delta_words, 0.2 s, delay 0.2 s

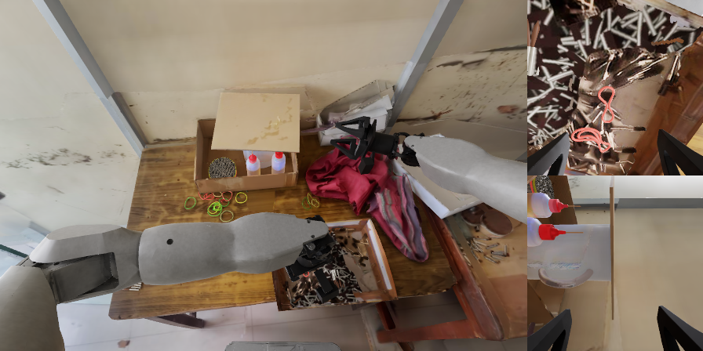R 199 551 506, -96 0 29, 0 -100 0, 69. L 96 711 187, 0 100 1, -91 1 -41, 69. Base. Head 0 57. Camera 783, -1 83 55, 100 2 0

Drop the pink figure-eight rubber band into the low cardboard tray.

R right 0 tipaway 0 open 1 L left 38 up 65 near 12 tipaway 0 open 1 B500500500 E500500
